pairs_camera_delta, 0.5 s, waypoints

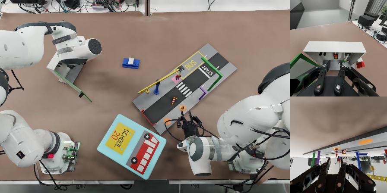R 234 98 990, -3 -69 73, -100 5 0, 37. L -441 -217 1021, -66 0 75, 36 -88 32, 35. Camera 1045, -1 -34 -94

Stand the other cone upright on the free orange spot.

R: position x=-2 y=-2 z=-6 rotation rx=+1.0 ry=-0.6 rz=+0.1 grip=-1 | L: position x=+0 y=+1 z=+0 rotation rx=-0.4 ry=+0.4 rz=+0.2 grip=+1
